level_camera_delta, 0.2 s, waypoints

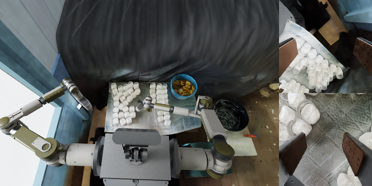R 34 1297 479, -17 97 18, 71 0 71, 54. L -396 1141 415, -2 100 -2, -75 0 66, 84. Camera 1461, 2 90 43, 100 -2 0

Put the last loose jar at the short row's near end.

R450499464495495496498 L500500500500500500499
